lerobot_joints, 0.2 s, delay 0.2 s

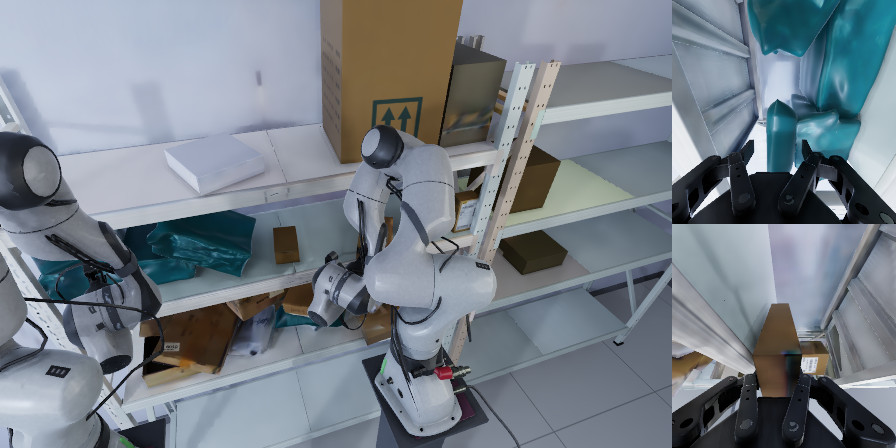R joints -23 56 36 -148 -128 57 85, 439 -441 47, 65 -76 -1, 0 -2 100, 51. L joints -22 9 7 -172 151 89 -92, 465 379 189, 97 25 1, 1 0 -100, 77. Camera -445 -17 907, 76 -25 -61, -31 -95 0
{"right_j1.pos": -22.5, "right_j2.pos": 56.1, "right_j3.pos": 36.2, "right_j4.pos": -147.8, "right_j5.pos": -127.6, "right_j6.pos": 57.1, "right_j7.pos": 85.3, "right_grip.pos": 58, "left_j1.pos": -21.6, "left_j2.pos": 9.1, "left_j3.pos": 6.7, "left_j4.pos": -172.2, "left_j5.pos": 150.6, "left_j6.pos": 89.0, "left_j7.pos": -92.3, "left_grip.pos": 87}

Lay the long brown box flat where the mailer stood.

{"right_j1.pos": -21.8, "right_j2.pos": 56.7, "right_j3.pos": 36.5, "right_j4.pos": -148.7, "right_j5.pos": -126.7, "right_j6.pos": 55.4, "right_j7.pos": 85.3, "right_grip.pos": 13, "left_j1.pos": -21.5, "left_j2.pos": 9.6, "left_j3.pos": 6.7, "left_j4.pos": -171.8, "left_j5.pos": 150.8, "left_j6.pos": 89.3, "left_j7.pos": -92.3, "left_grip.pos": 86}
